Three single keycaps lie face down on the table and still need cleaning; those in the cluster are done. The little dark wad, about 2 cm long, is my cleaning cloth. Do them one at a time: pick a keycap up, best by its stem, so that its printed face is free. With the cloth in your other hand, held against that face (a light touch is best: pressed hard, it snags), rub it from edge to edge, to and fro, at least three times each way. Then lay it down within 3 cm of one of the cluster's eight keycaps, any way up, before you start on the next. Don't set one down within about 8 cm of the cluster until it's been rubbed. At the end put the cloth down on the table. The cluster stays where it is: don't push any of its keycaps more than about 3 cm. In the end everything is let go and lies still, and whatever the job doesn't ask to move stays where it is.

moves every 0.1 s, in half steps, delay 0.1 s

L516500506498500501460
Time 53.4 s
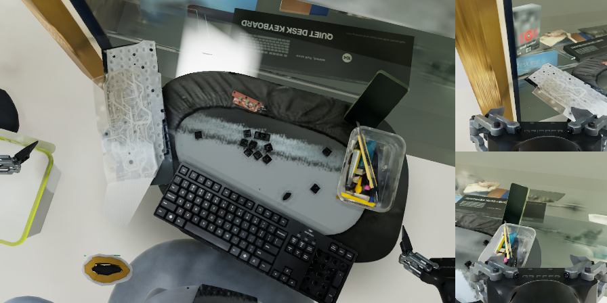C579 R596740261505557582600499494103e550697122 L402737309546556569582502443104e401711176

L534500512498500501460
L578498521497504503460
L610500524493504506460e495504512
L633498518494506508460e493504512
L638502506492508508472
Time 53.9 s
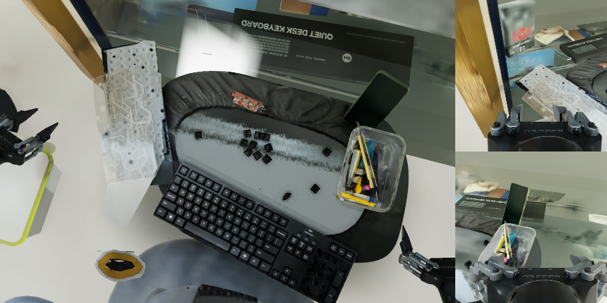C579 R596740261505557582600499494103e550697122 L418738313544561566582502443042e398709179

L642502495489510507487
L645528469481510513500e297296592
L659538453477510514500e337326647
L665538443477512514500e380370694
L663538436477512514500e426418719
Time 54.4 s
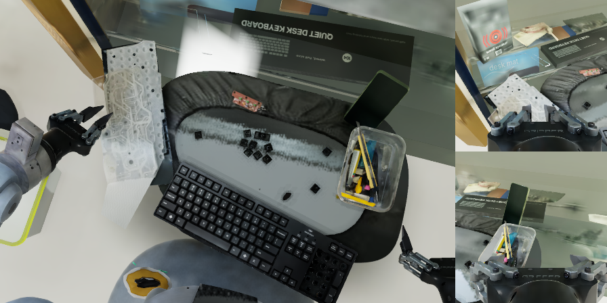C579 R596740261505557582600499494103e550697122 L448738315542567561580504440022e369683194

L653532438481512515500e479484715
L640524444485512514500e520530700
L639520446485510514500e555558698
L645524440486510516500e586568713
L656528431486514518500e625596703
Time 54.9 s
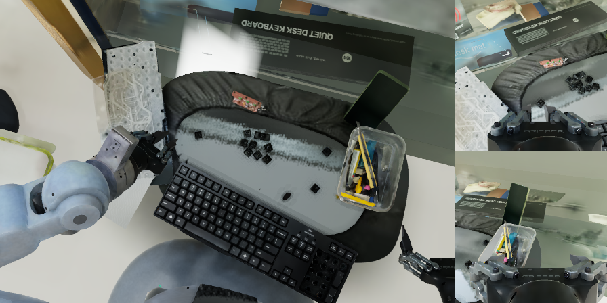C579 R596740261505557582600499494103e550697122 L478745304538579548578500437022e367683235

L660534424487516520500e656614682
L658534426488516518500e673612644
L636534435490512511500
L611542441489506507500
L596550441491504505500e611516567
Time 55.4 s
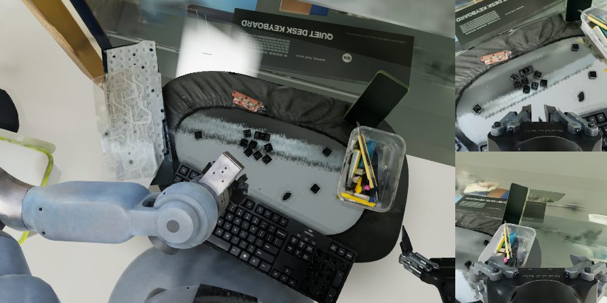C579 R596740261505557582600499494103e550697122 L513754286531588536573502432022e401706266

L581552447497504505500e599494567
L559550459
L545548465
L526536474e534494520
L513526480e523478533
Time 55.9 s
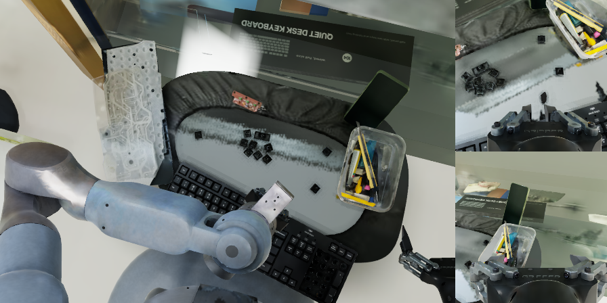C579 R596740261505557582600499494103e550697122 L530766275530590533572502430022e421710275

L504508501
hold
hold
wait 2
L505502503
L507502504500498500500
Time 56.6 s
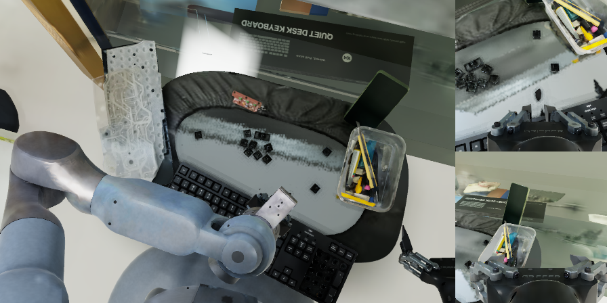C579 R596740261505557582600499494103e550697122 L531768274530590533571502430022e424707279

L508502506e516474529
L506502507e516466537
L506502513
L506506507500498500500
L506506507
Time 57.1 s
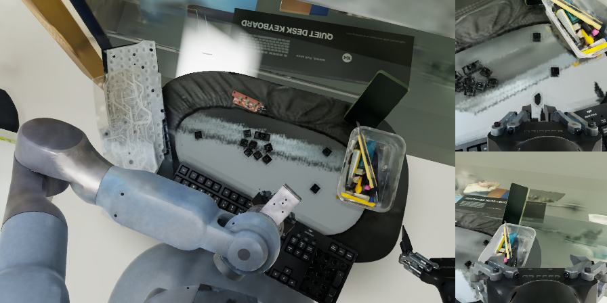C579 R596740261505557582600499494103e550697122 L533769275529590533572502431022e427703284

L505504505e514474523
L505504505500498500500e518470528
L505504511
L503508505500498500500
L503506503
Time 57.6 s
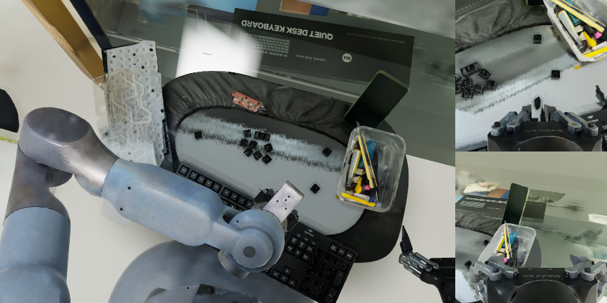C579 R596740261505557582600499494103e550697122 L534770277529590533573502432022e430699287

L505506503500498500500e518478520
L505508503e521474523
L505508509502498501500
L502508506
L501508502
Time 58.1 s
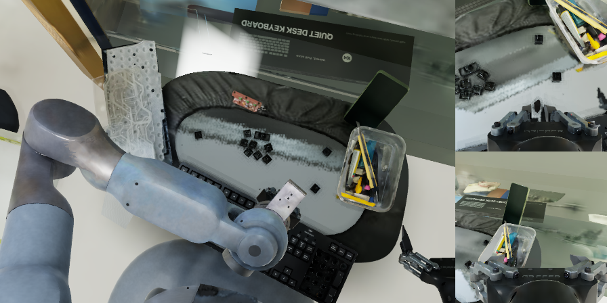C579 R596740261505557582600499494103e550697122 L535772278528590534575502434022e432696290

L500510500e510480514
L502512499e513476517
L502506506
L499506502
L500506500
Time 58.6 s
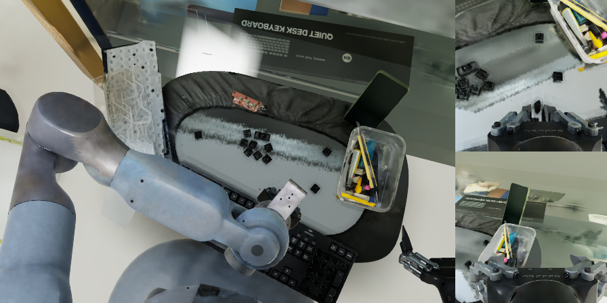C579 R596740261505557582600499494103e550697122 L536774278528590534575502434022e434694292

L500508500e509484510
L499508498e509482512
L500500500
L500500500
hold
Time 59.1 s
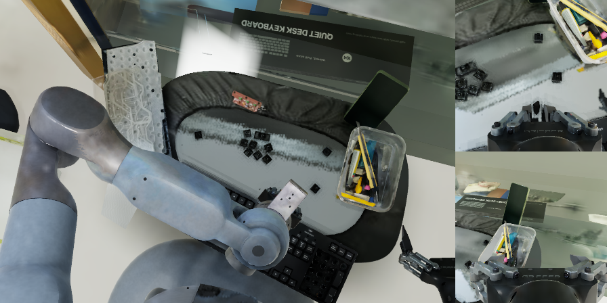C579 R596740261505557582600499494103e550697122 L536774278528590534575501434021e436692294

hold
hold
R496500518498502501460 L500500500500500500479
R490500534496504501460 L500500500500500500479
R470498566491512505460e621484511 L494482502499500498488
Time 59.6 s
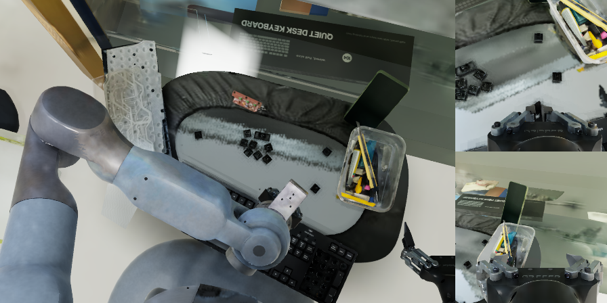C579 R596741263506559581600500492083e554697123 L536774278528590534575502434011e435691294

R455502589485520506460e751422526 L491466505499500498491
R422520581473526509460e793426589 L484440510507514488491e456446520
R404536573462536514465e767488671 L479424516513528478491e414428519
R386552553452544515480e707560732 L467428517516536473491
R376566531442550514491e624626777 L466436513516540469491
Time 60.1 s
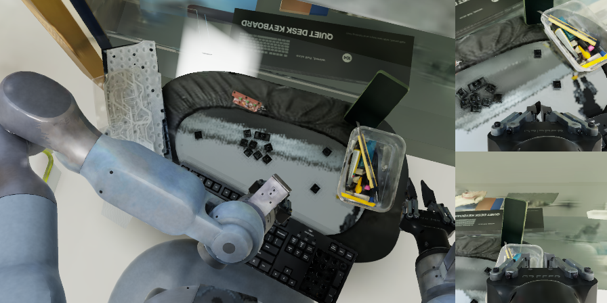C579 R588738282515562577597508475019e587695135 L533762281543583535565497424009e423681296

R364582503431552514500e694530854 L459448511516542469491
R357588483427552513500e769334987 L460454513516544469491
R398588451426540501500e734288940 L469478508508524485491e413464455
R449626394411552491500e674222955 L469482515508520483491e424472448
R494656361400566481500e601184953 L474464511514538467491
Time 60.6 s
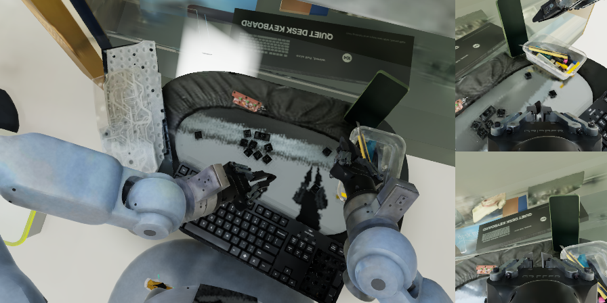C579 R552738300505570571588530464014e611702181 L527749283573564524535496406009e391665286

R536680341399572471500e545222898 L451482528516534473491
R572686338407572461500e500264842 L457490526515528479491
R606672356425564452500e478308767 L470496518509518487491
R613644387450550451500e463362692 L477502514504510493491
R594592435475530461500e465414617 L491500506503504495491
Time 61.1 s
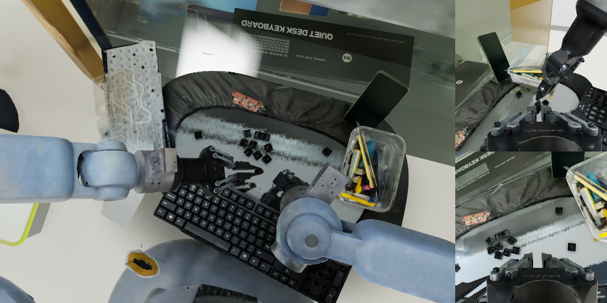C579 R536763281514593533576511436014e617681231 L519744286589544508508501400009e378659274

R545542482493508481500e479468547 L495502505
R506514498
R502504499
hold
hold
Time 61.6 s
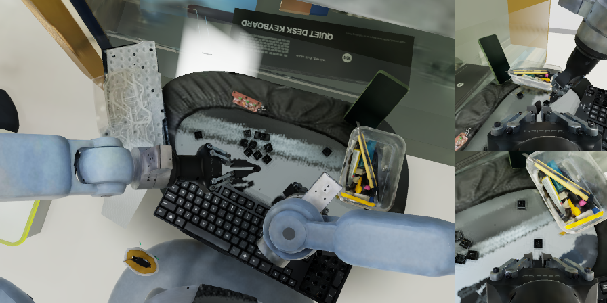C579 R545772276528593525571497429014e613672244 L518744287590543508507502400009e377658274

hold
R505502503
R508504506
R508504508
R508504508e500482506
R508504508e500480508
R511502510
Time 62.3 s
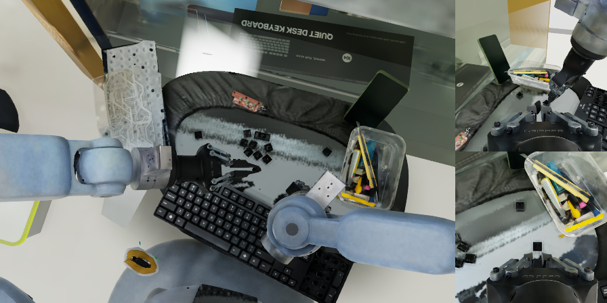C579 R546773277528593524570497429014e613670244 L518744287590543508507502400009e377658273

R508506506
R508508506
R507510504
R506512500e498490507
R506512500e496490509
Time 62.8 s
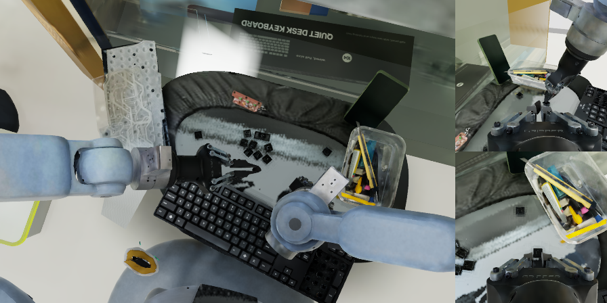C579 R548775279528593525570498429014e614669244 L518744287590543508507502400009e377658273

R505508505
R502508501
R500508500
R498508499
R498508499
